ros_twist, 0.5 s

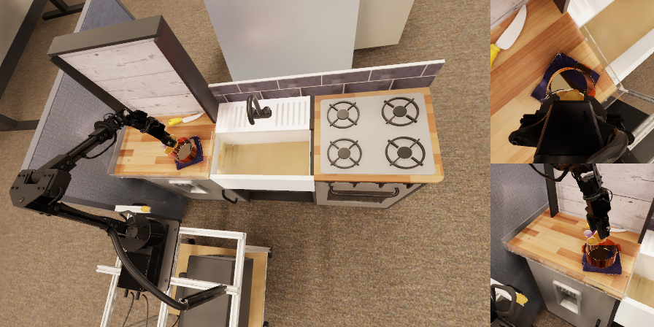R 287 -46 96, -2 -30 -95, -60 -76 25, 30. Camera 0 -501 700, 31 30 -90, 10 -96 -28

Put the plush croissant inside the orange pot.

twist: {linear: {x: -0.007, y: -0.034, z: -0.022}, angular: {x: -0.04, y: -0.03, z: 0.00}}
gripper: {position: 0.000}
